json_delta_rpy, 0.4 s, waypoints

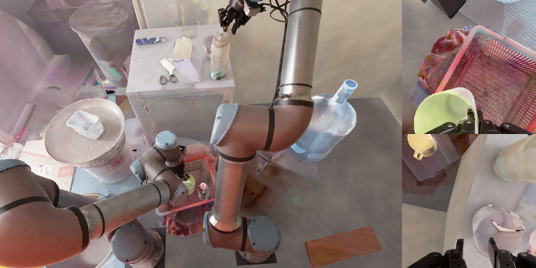R 689 -165 727, 22 21 -95, -27 95 15, 36. L 286 71 245, -8 -8 -99, 73 67 -12, 6. Camera -101 -24 1202, 55 -1 -83, -5 -100 -2

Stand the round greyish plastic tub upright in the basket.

{"right": {"position": {"x": 6.1, "y": 1.7, "z": 0.0}, "rotation": {"roll": -0.2, "pitch": 0.1, "yaw": -1.3}}, "left": {"position": {"x": -2.2, "y": -3.9, "z": -4.0}, "rotation": {"roll": 0.3, "pitch": -0.6, "yaw": -0.6}, "grip": 0.00}}
